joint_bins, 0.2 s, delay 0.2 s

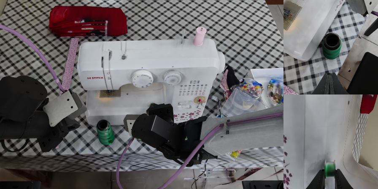R joints 74 107 55 -1 48 -46, 229 -37 101, 82 19 -54, 52 13 84, 10. L joints -58 55 42 -39 0 1, 141 166 184, 32 -53 -79, -86 -52 0, 0. Camera -86 4 712, 51 -1 -86, 0 -100 1

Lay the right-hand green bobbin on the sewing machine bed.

125 132 131 132 128 124 11 129 128 128 128 128 128 0
